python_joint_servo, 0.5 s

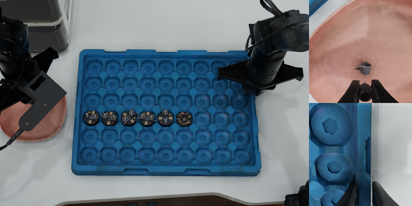R joints 10 106 -44 -3 31 20, 271 -249 30, 1 0 -100, -9 -100 0, 12. L joints -21 107 -54 3 44 108, 272 197 58, 0 1 -100, -73 68 1, 10. Camera -160 -11 970, 40 -3 -91, -8 -100 0
right.servo_j([0.166, 1.855, -0.777, -0.057, 0.546, 0.349])
right.gripper.move(0.012)
left.servo_j([-0.363, 1.874, -0.944, 0.061, 0.764, 1.881])
left.gripper.move(0.010)

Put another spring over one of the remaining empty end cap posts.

right.gripper.move(0.000)
left.servo_j([-0.622, 1.928, -1.078, 0.038, 0.843, 1.807])
left.gripper.move(0.005)
